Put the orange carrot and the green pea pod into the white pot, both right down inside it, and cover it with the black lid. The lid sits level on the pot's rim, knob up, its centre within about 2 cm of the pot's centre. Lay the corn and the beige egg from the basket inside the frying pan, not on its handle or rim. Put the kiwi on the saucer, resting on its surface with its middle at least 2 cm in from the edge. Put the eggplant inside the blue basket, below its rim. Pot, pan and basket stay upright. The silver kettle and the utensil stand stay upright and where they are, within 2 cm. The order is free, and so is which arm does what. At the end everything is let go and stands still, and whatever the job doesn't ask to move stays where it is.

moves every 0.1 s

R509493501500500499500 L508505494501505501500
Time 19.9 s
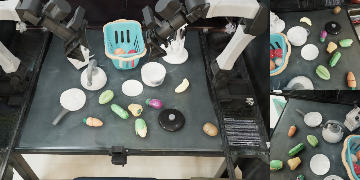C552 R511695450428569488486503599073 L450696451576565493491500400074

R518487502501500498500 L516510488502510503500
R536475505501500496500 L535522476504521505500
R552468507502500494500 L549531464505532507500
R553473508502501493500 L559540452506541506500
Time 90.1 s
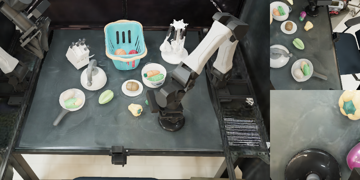C552 R538753413476597493479502598040 L415683438565572475491475404052

R500500500500500500466
R500500500500500500479
R500500500500500500491
R500500500500500500491
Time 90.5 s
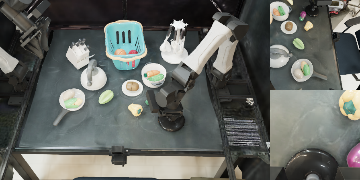C552 R538753413476597493479502598023 L415683438565572475491475404052

R500500500500500500491
R500492500
R500484500
R500472500
R499459499
R497447501
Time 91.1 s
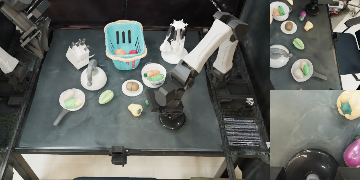C552 R538748413477597494479501598023 L415683438565572475491475404052

R498439506
R495444524499501501490
R493454541499502499490
R490466562500502497490
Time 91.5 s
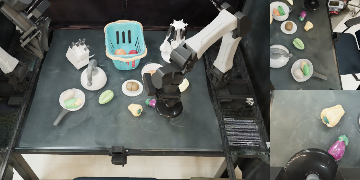C552 R533734421475597494484502599023 L415683438565572475491475404052

R488472574501501496490
R486476578500500498490
R485477577500499500490
R483477575499497502490
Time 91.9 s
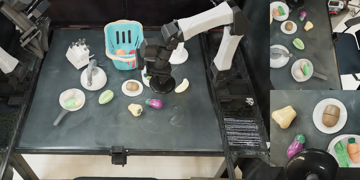C552 R528730449479598498494500600023 L415683438565572475491475404052

R479477573499495504490
R480484557498494505490
R482494541499493504490
R489503518499492502490
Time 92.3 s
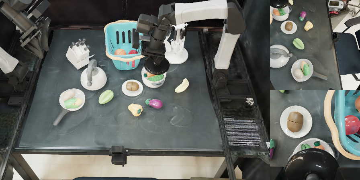C552 R524728470478597499496500600023 L415683438565572475491475404052

R490504504498493502490
R491499498498495504490
R493497497498497504490
R494497497499498503490
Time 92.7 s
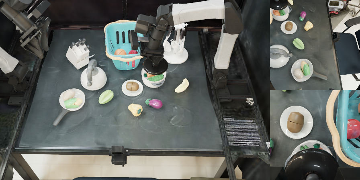C552 R522729470477597497491501600023 L415683438565572475491475404052

R496497498499499503490
R496497498
R496497497
R497497498
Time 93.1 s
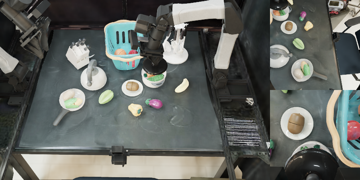C552 R522729470476597497490501600023 L415683438565572475491475404052

R498497498
R499498499
R500498499
R500498499
